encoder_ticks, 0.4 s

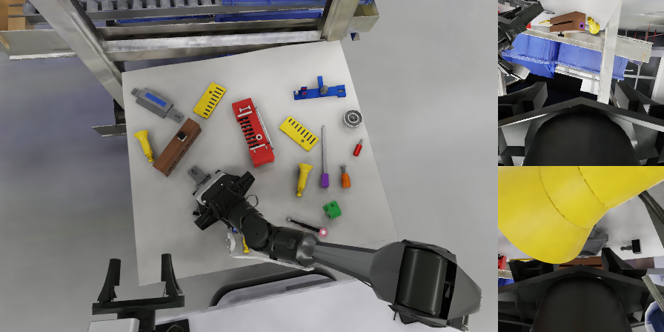R joints 60 121 -77 -89 22 106, 333 139 16, 67 44 -60, -56 83 -1, 60. L joints -6 1 1 2 9 -6, 186 280 131, 99 -11 -9, 10 99 -8, 85. Camera 161 84 750, 27 -6 -96, -19 -98 1
2727,3429,1173,1034,2299,3258,60,1976,2062,2054,2067,2148,1980,85

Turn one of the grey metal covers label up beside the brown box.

2725,3429,1172,1040,2295,3243,17,1976,2062,2054,2067,2148,1980,85
